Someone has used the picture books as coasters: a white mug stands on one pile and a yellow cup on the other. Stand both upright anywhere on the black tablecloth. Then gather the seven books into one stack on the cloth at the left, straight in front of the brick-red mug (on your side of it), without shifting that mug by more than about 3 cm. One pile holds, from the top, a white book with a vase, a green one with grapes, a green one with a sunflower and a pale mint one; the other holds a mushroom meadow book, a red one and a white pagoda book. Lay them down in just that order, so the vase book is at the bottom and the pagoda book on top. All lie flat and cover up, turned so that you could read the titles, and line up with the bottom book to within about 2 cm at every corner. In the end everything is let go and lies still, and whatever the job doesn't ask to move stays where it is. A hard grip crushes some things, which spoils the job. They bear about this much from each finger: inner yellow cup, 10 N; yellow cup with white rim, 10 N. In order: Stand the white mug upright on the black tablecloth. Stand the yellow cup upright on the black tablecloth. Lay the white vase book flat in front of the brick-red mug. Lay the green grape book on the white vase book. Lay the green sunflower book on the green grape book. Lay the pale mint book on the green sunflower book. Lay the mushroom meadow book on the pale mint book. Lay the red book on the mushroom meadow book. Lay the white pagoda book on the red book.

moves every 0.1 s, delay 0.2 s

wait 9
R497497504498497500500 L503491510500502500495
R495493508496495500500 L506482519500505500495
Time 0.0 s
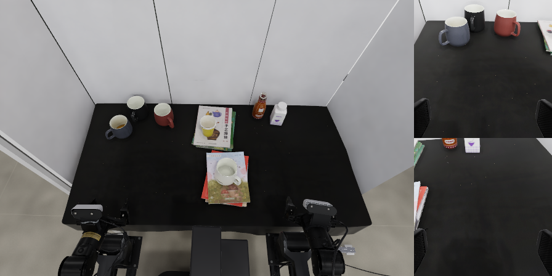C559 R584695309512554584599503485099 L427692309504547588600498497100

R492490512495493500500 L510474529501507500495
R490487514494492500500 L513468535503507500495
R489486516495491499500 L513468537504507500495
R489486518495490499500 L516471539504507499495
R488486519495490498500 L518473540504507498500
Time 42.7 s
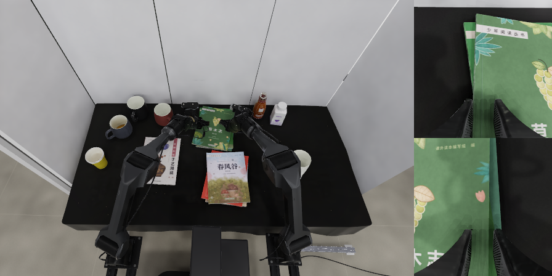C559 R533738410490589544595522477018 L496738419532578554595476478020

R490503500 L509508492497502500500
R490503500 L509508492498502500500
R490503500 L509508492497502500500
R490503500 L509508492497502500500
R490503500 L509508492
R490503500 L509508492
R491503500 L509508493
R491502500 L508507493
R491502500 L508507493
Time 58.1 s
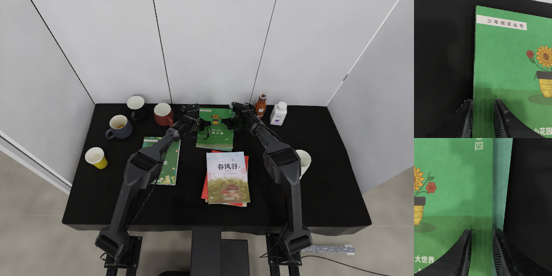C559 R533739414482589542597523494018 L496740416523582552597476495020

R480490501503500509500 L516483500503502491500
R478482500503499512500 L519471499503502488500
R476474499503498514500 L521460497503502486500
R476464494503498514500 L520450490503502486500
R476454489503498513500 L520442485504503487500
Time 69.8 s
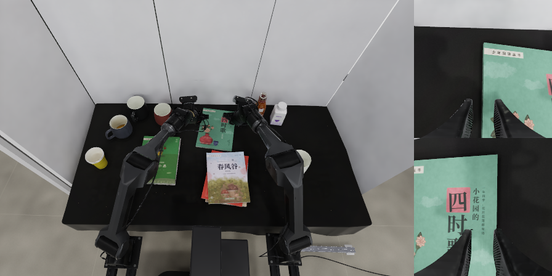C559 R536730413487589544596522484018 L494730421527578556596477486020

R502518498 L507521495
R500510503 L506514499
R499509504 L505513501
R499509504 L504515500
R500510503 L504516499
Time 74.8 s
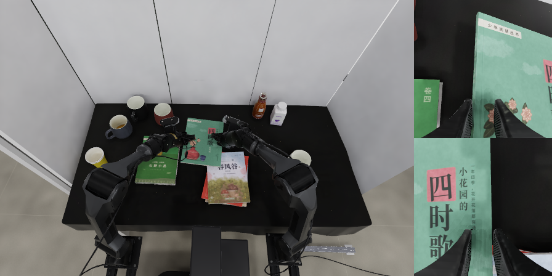C559 R518727384472586542592536487019 L480723388535575556593463493020

R453476490508497506500 L477496477500502501500
R450476492507496507500 L476498477
R447476493507496507500 L474499477499503499500
R448478494507496507500 L476499479498504499500
R446481493506496506500 L477498480498505499500
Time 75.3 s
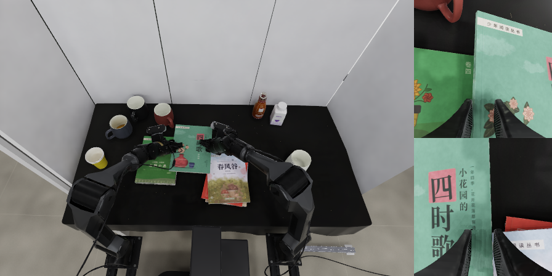C559 R505726377470585543592537490019 L467725379533576556593464495020

R445483493505496506500 L477498479498506498500
R447484494504496506500 L480498479498506497500
R446486494504496505500 L480500480498507496500
R445487495504496505500 L480500481498508495500
R448487496504496505500 L484500482498509494500
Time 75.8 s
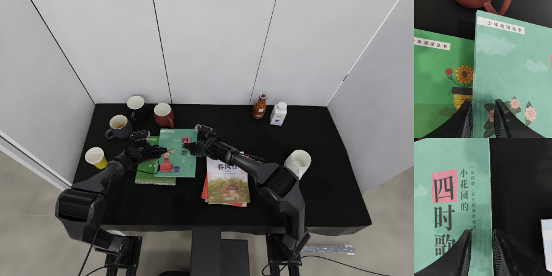C559 R489725373468585542592538493019 L452726375530576557594465498020

R450487496504496505500 L486500484499509494500
R454487498504497505500 L490500486499509494500
R457487499504497505500 L493499488500509494500
R462487499504497505500 L498498489500509493500
R470486499504498505500 L506498489499509493500
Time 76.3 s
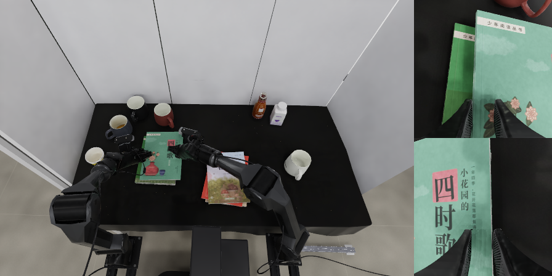C559 R474728371467585541592538495019 L436729372528576558594465500020

R478489499504498505500 L515502489499509492500
R483491500504498505500 L521505490499510492500
R485491501505498505500 L523507491499510492500
R485490501505498505500 L523506491499510492500
R485490501505498506500 L523505492500509493500
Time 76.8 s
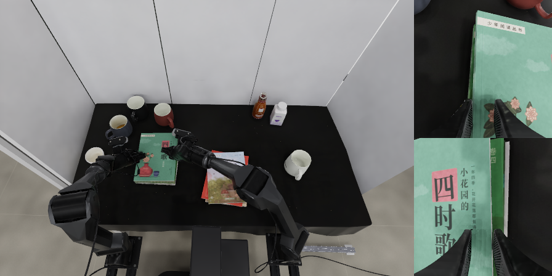C559 R469729371467585541592538496019 L431730371528576559594466499020

R484490501505497506500 L522504493500509493500
R484491501505497506500 L522504494500509493500
R484489501505497506500 L522501494500509493500
R484486501505498506500 L522498493501509493500
R484485502505498506500 L522495493501509493500
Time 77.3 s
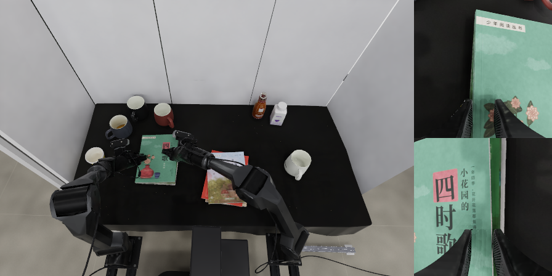C559 R469732371467585541593537496019 L432735371529576558594465498020

R484484502505498506500 L522495493501508493500
R484484501505497506500 L522495494500508493500
R484484501505497506500 L522494494500508493500
R484484501505497506500 L521494494500509493500
R484484501505498506500 L522494494500509493500
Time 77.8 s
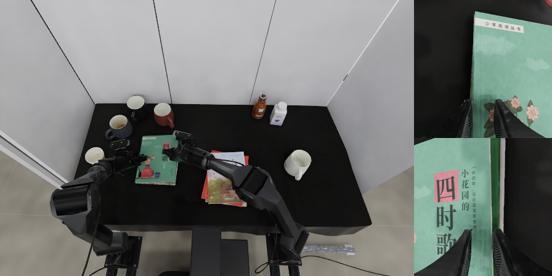C559 R469733371468585541593537495019 L432736371529576558594465498020

R484484501505498506500 L522494494501509493500
R484487501505497506500 L522495495501509493500
R485491500505497506500 L523496496501509493500
R486497500504497505500 L522501496501508493500
R488501500504498504500 L520505497501508494500
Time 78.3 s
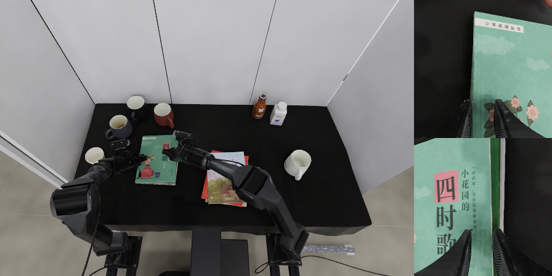C559 R469733371468585541593537496019 L432736371529576558594465498020

R491499501503498503500 L516505496500507495500
R494496501503499502500 L513503495500505496500
R498496501502499500500 L509503496499504497500
R501497501502500498500 L504504498499503499500
R504498501501500497500 L500503499498502499500
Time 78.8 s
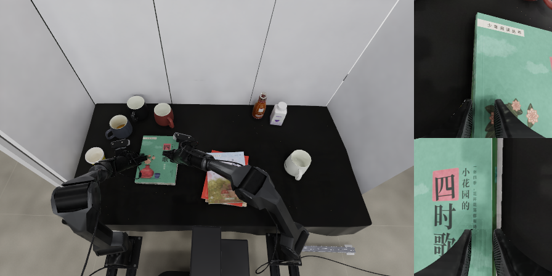C559 R469736371467585541593538496019 L432736372529575560594466498020

R507498501501500497500 L496502501498501500500
R509496501501500497500 L494499501
R511493501501500497500 L492497500
R512485503 L491489500
R512477504 L492481500
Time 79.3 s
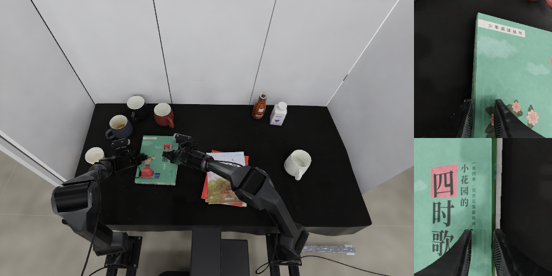C559 R469736370468585541593537496018 L432736373529576559594466498020

R523478503501500497500 L506479496500502500500
R533482501500500496500 L521479492500502500500
R544486499500499495500 L533482490499502501500
R550488499500500495500 L538486488
R548489500500500496500 L534489488498501502500
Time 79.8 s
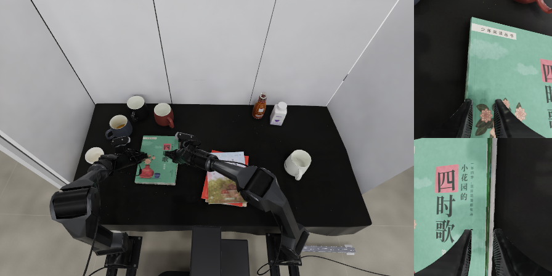C559 R474731367469586540593536497018 L434732372529577557594466499020

R546489500500499497500 L534491487497500502500
R547490499500499497500 L535492488497500502500
R545491498501499497500 L533491490498500502500
R546492498501499497500 L533489492499500502500
R546493497501499497500 L534489493499500502500
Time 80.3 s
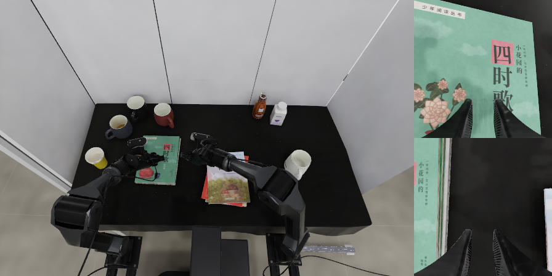C559 R491728365472588538595532498018 L452730367528580553595468499020

R544494498501499497500 L532490494499500503500
R545495497500499497500 L532492494499499503500
R546496497500499496500 L532496492497499504500
R545496497500499496500 L529499491496498504500
R545497496500499497500 L528500492496498505500
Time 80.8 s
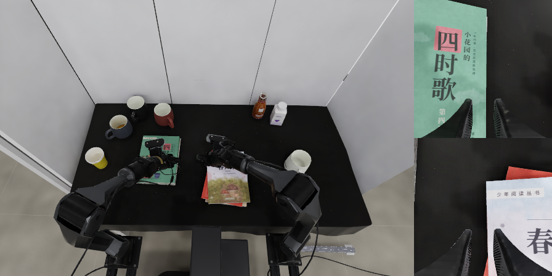C559 R507727362473589537596529499018 L469726363528581551595469498020

R547498495501498497500 L529501492496498506500
R545498495501498497500 L527501493496498506500
R545499494500498496500 L527501494496498506500
R545499494500499496500 L526501494497498506500
R543499495500499497500 L524500495498498506500
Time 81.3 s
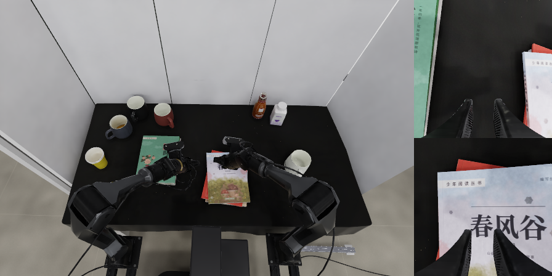C559 R524727359475590535596526501018 L486727358527585546595470500020

R532499496 L513499499499497505500
R527499497500499497500 L508499501499497505500
R525499497 L506499502499497505500
R525499496 L506499502499498505500
R522499496499499498500 L504499503500498505500
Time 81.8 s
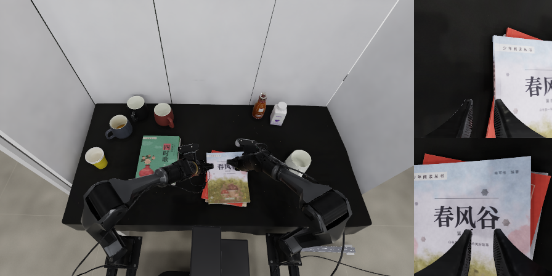C559 R536727357477591535597524502018 L498728355525587543596472501020

R519499497 L501499504500498505500
R517499497 L499499504500498504500
R517500496499500497500 L498498505500498504500
R516500495498500497500 L498498505500498504500
R516500495498500497500 L498498504500498504500
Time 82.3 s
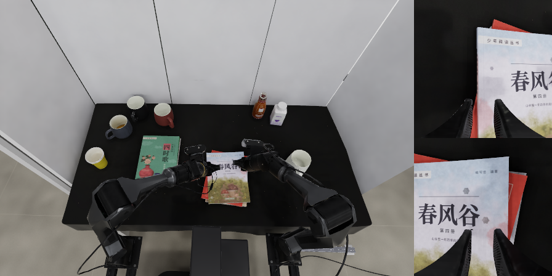C559 R542727356477591535597524503018 L504728354524588542596473501020

R515500495498499498500 L497498504500498504500
R512500496 L494498505500497504500
R510500496 L491498506500497504500
R508500497 L490498507501497504500
R507500497 L490498507501498503500
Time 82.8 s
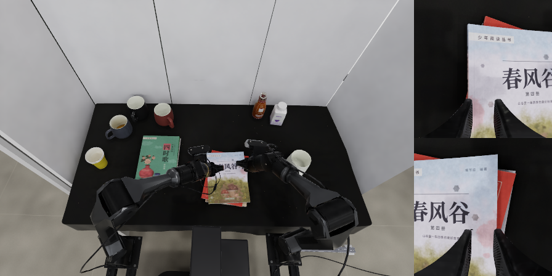C559 R545727356477591535597523503018 L507728353523588541597474501020

R507500497 L490498507501498503500
R507500497 L491498506501498503500
R506500497 L493498505
R504500498 L496498504
R502500499 L498499503
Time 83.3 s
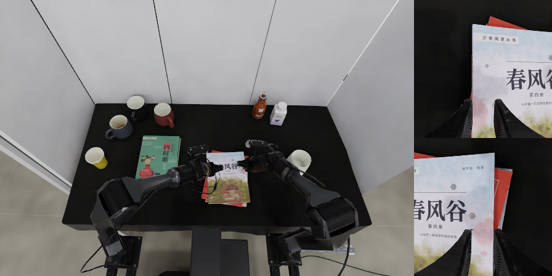C559 R546727355478591534597523502018 L505728353520589541597477502020

L499499502
hold
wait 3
R500510495 L500509494
R500518490 L500516490
R499518491 L500518489
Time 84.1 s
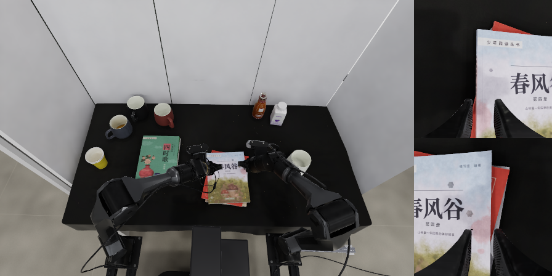C559 R546727355478592533597522502018 L504728354519589542597477503020

R498515497 L502519491
R496514502 L504519494
R496514503 L504519495
R496515503 L503519495
R496511502 L503514495
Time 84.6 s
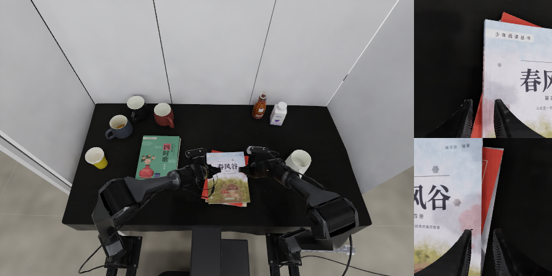C559 R548733352479592533598521502018 L503733353518588543597478505020

R496509502 L503512495
R497509502 L503512496
R497510501 L501513495
R497510499499500500500 L500514494498502501500
R497508499 L500512494
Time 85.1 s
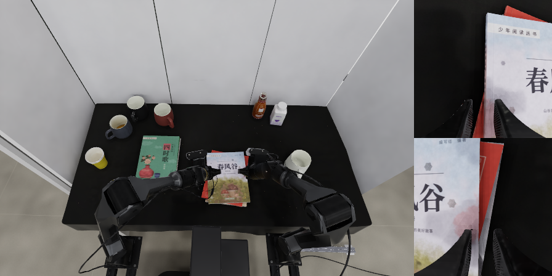C559 R548737352479592533598521503018 L504737353519588543597477505020

R498508499 L500511494
R498509498 L500511494
R498509498 L500511494
R498509498 L499511494
R498509497 L499510494
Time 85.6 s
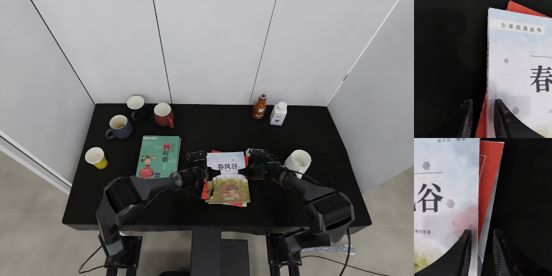C559 R548738352479592534598522503018 L504738353518588543597478504020

R498509497 L499510494
R498509497 L499510494498501501500
R498509497 L499510494
R498509497 L499510494
R498509497 L499510494
R494507497 L504507494
R491506497 L509504494498502500500
R490505497 L512503494
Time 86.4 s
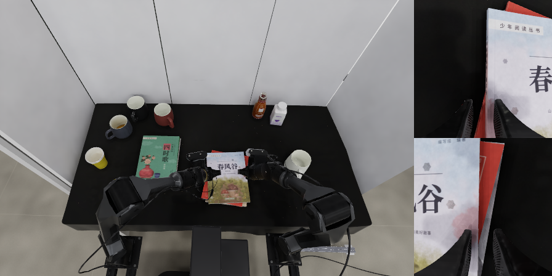C559 R547738352479591535598522503018 L504738353519588543597477504020

R491505497 L512503495498502499500
R492504498 L511501495499502498500
R493504499498501501500 L510500496
R494503500 L512499496500502497500
R494503500 L514497496500502496500
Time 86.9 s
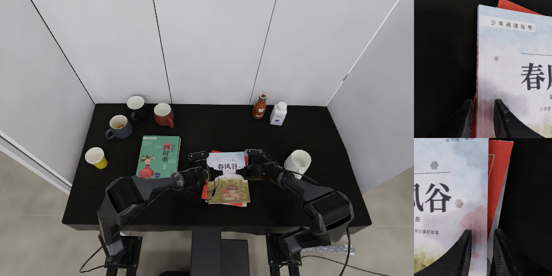C559 R545738352479591535598522503018 L506738352520588542597476503020

R494503500 L514497497500502496500
R494503500 L513497497500502496500
R495503500 L513497497500502496500
R496503500 L512497497500502496500
R496503500 L512497497500502496500
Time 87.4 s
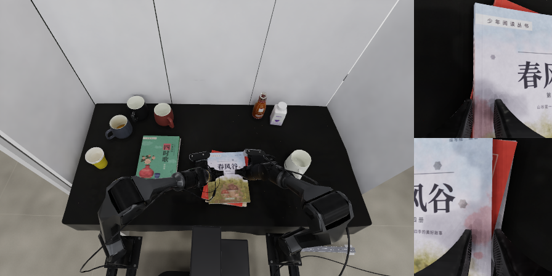C559 R545738352479591534598522502018 L507738352521588542597475503020

R496502500 L512497497500502496500
R496502500 L512497497500502496500
R496502500 L512497497500502496500
R496502500 L511497498500502496500
R496502500 L511497498500502496500
R495498501500500504500 L517489498501503492500
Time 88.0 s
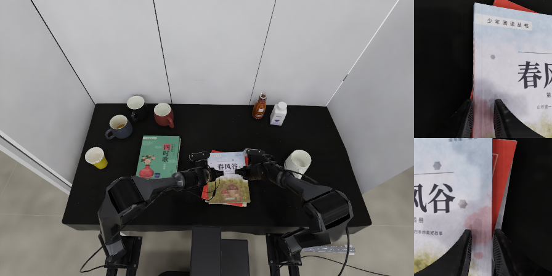C559 R545738352479592534598522502018 L507738352521588542597475502020

R494494502501501507500 L522480499503504487500
R493487500500500509500 L524468499503504483500
R491479498499500512500 L526456499504504479500
R484469500500500512500 L520446502505504479500
R478462503501500512500 L513440507506503480500
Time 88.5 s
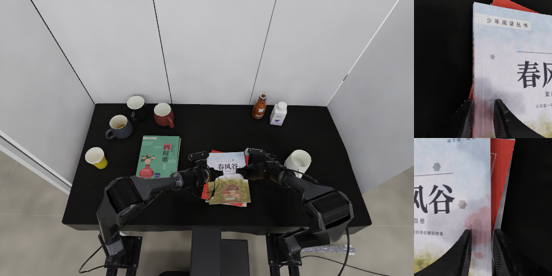C559 R545737352475591532596527500018 L507737351525588541596471503020

R467462509503501510500 L501445511507503484500
R459464512504502508500 L492451513507503487500
R457468513504502507500 L490459513507502490500
R454472513504501506500 L486465513506502492500
R451477514504501506500 L482471513505502493500
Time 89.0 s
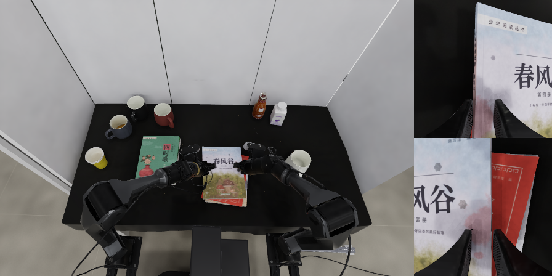C559 R538727354467589533594535499018 L501725354533585542593463503020

R450480513504501506500 L481475512505502494500
R449481513504501506500 L479479512505502495500
R447481514504501506500 L476482512504502496500
R449482513505500507500 L477484511504502496500
R447482513505500507500 L475487510503502497500
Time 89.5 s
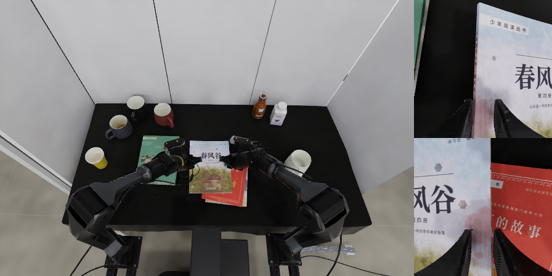C559 R524723358467588534594535499019 L487722359533584543593462503020

R445482514505500508500 L472490509502502497500
R446482513505500508500 L473491508502502498500
R444482513505500508500 L471493506500502498500
R442482512505500508500 L470495504499503498500
R443482512505499508500 L471497502498503499500
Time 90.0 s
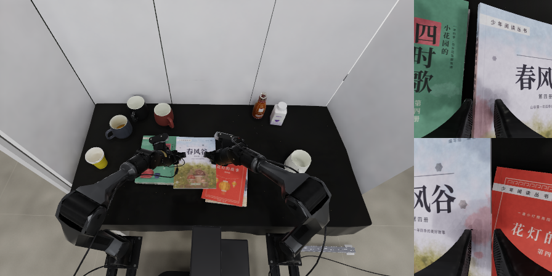C559 R510723362467588534593536498019 L472722363533584543593463502020

R442482511505499508500 L471498500498504498500
R441482511505499508500 L470499499497505498500
R443482510505499508500 L473499498497506498500
R442483510504500508500 L474500498496506497500
R441485510504499508500 L473503499496506497500
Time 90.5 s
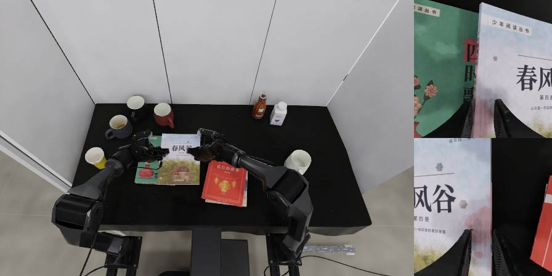C559 R493723366467588535593536498019 L455723368532584543593463502020

R444485509503499508500 L476504499496506496500
R446487507503499507500 L479504500496507496500
R450488506503499507500 L483504500496507496500
R454489504504499507500 L487504499497507496500
R459489503504499507500 L492503497497506495500
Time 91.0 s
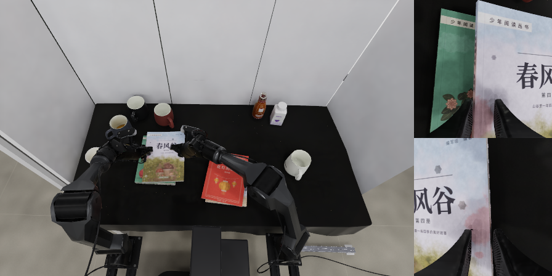C559 R477724370467588534593537497019 L439725371532585542593464501020

R466487501503499507500 L499501496497506495500
R474488500503499507500 L507503494496506495500
R479489499504498507500 L512505492496506495500
R481490498504498507500 L514506490496505495500
R481489498504498508500 L515505490497504495500
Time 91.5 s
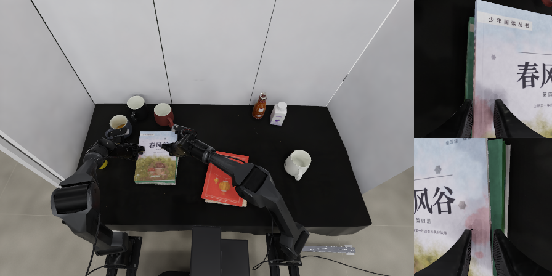C559 R469727372467588535593536496019 L432729373533585541593464499020

R481490498504498508500 L514506490497504495500
R481491498504498508500 L514508490496504495500
R481491498504498508500 L514508490496504495500
R481490499504498508500 L514505490496504495500
R481488498504498508500 L514502490497504495500
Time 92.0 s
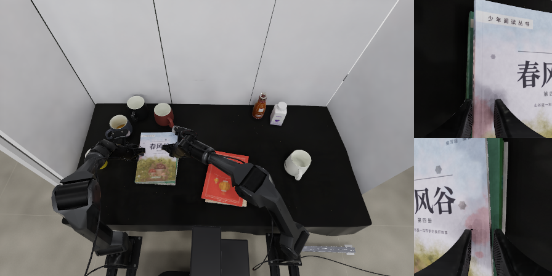C559 R469729372468588535593536495019 L432732373534585540593464498020

R481486499504498508500 L514500490497504495500
R481486499504498508500 L514499490497503495500
R481485499504498508500 L514499490497503495500
R481485499504498508500 L514498490496503495500
R482486499504498507500 L513498490497504496500
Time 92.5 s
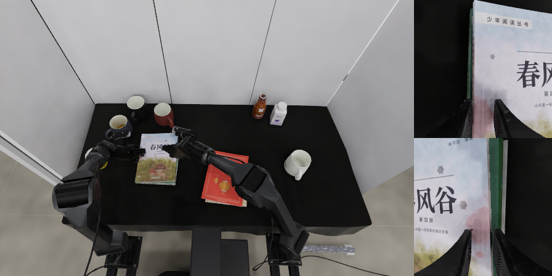C559 R469730372468588535593536496019 L432733373534585540593464498020

R482486499504498507500 L514498490497504496500
R482486499504498507500 L514498490497504496500
R482493496504498507500 L514500490497504496500
R483499493504498507500 L515503491497504496500
R485504493504498506500 L514507491497504496500
R486505494503498505500 L513510492497504496500
R489499496503498504500 L510507494498503498500
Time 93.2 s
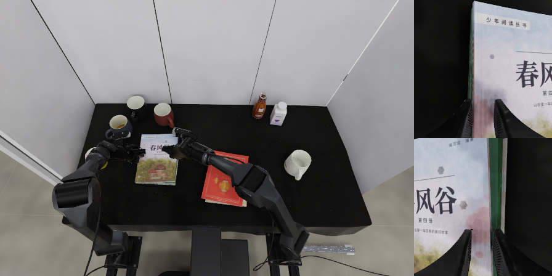C559 R469732371468588535593536496019 L432734373534585540593464498020

R491496498502499503500 L507506495498502499500
R495497499502499501500 L504505495498501500500
R499499499501499500500 L501504497499501501500
R502499499500499499500 L498503497
R506499500500500498500 L495502498499500502500
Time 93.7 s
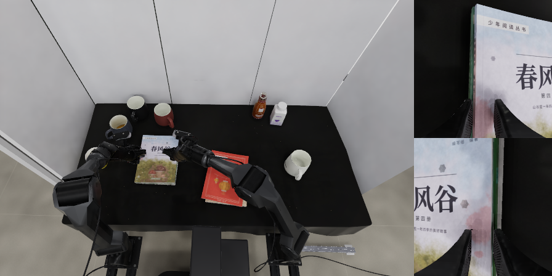C559 R469734371468588536593536496019 L432735374534585541593464497020

R508497500 L494499498
R510494499 L491496498
R511487500 L491488498
R511479501 L492480499
R523480498500501498500 L507478496500501501500
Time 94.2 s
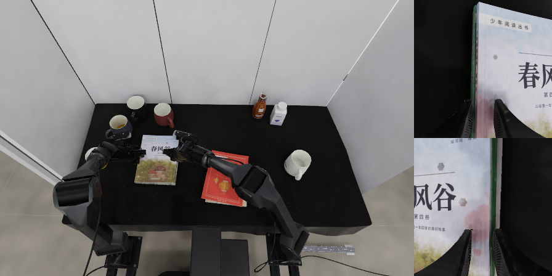C559 R470734370468588536593536496018 L431735373533585540594466497020

R535483495500502497500 L521479493501502501500
R544488492499503496500 L533483491501503502500
R549491493500504496500 L538487490501503502500
R550492494500504497500 L538490489500503503500
R537493497501503498500 L524492493
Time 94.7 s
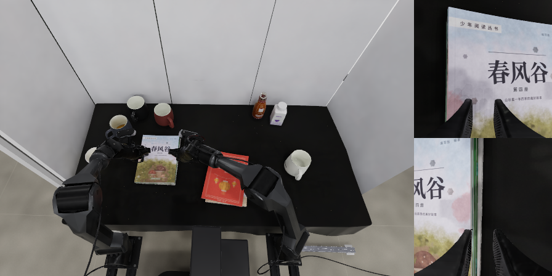C559 R479728367471589535594533495018 L440729372534586539594466494020

R537494497501503498500 L524493494501501503500
R540496495501504498500 L528493495502501503500
R547497493500504498500 L535492494503501503500
R537497496501504498500 L524493497503500502500
R537498496501504498500 L524492498503500502500
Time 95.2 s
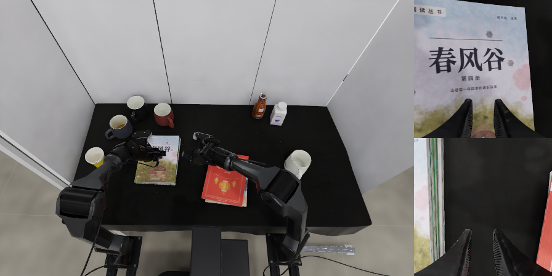C559 R494726363474590536595530492018 L455728368533587536594468490020

R540499494501504498500 L528493498503501502500
R547500492500504497500 L536492498503502502500
R537499495500503498500 L525493501503501502500
R537500494500503498500 L526496501503501502500
R540501493501503497500 L530497500503501502500
